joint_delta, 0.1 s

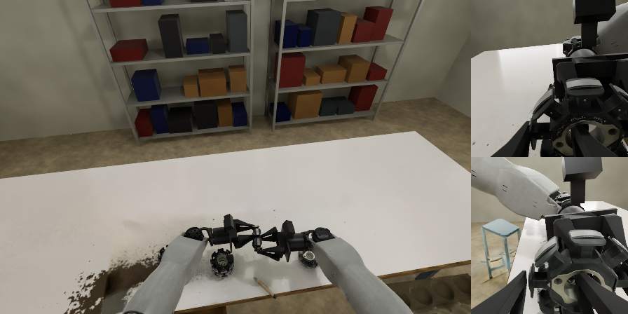R joints -21 -14 27 52 -24 23 81, 563 -6 175, -7 100 0, 100 7 0, 43. L joints 24 16 -31 -51 24 -28 68, 613 11 175, 12 -99 -2, -99 -12 -9, 35. Torso joints -65. Base. Camera 157 55 912, 76 2 -65, 0 -100 -3

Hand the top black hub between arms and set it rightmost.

R498492512504494500493501 L502495498502495503495483 B500500500
